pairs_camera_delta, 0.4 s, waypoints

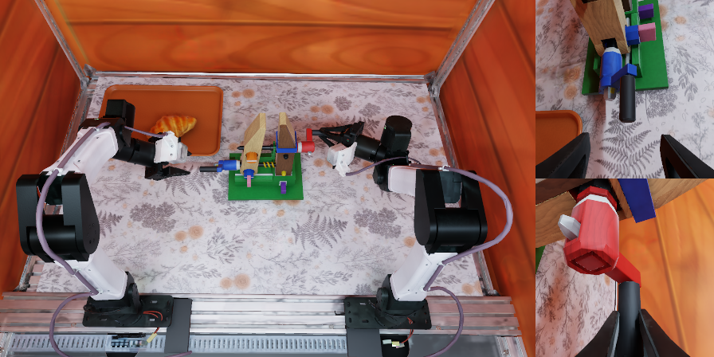R 145 -116 970, -86 -36 36, 4 -75 -66, 14. L -206 -38 943, 73 20 65, 0 96 -28, 46. Camera 957, 3 -48 -88

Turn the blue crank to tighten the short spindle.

R: position x=+0 y=+0 z=+0 rotation rx=+0.1 ry=+0.0 rz=+0.0 grip=-14 | L: position x=+1 y=+0 z=+6 rotation rx=-1.3 ry=+0.2 rz=-0.6 grip=-1
